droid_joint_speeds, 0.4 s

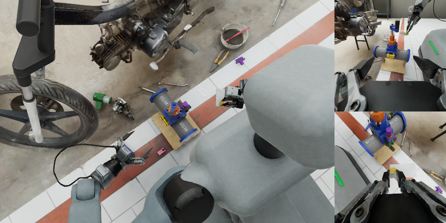R joints -94 17 5 137 38 -39 4, 197 -150 251, 27 38 -89, 80 -59 -1, 18. L joints 109 -18 -28 -97 -42 -34 49, 237 225 299, 24 -91 -35, -96 -27 2, 100. Camera 48 229 1376, 21 -13 -97, -53 -84 0

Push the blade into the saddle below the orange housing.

[2.58, 0.30, -2.67, -0.12, 0.10, -0.06, 0.07, 1.00, 0.00, 0.00, 0.00, 0.00, 0.00, 0.00, 0.00, 0.00]
